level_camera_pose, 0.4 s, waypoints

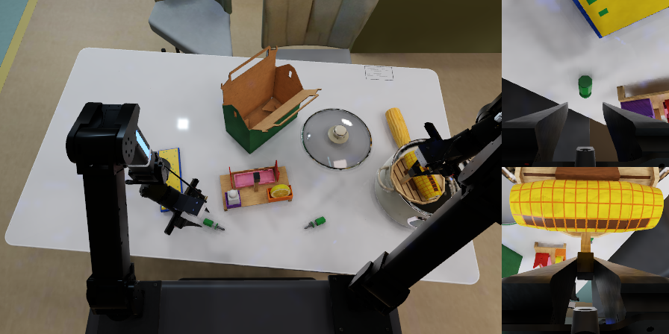R 402 673 284, -48 87 -14, 25 -2 -97, 17. L -142 865 217, 65 71 -28, 40 0 92, 45. Camera 912, 0 92 40, 100 0 0
R601668321452587486525498403017 L465716304565571472540500592045

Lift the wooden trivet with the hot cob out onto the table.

R578668311465587465570500428000 L464716304565571472540500592044
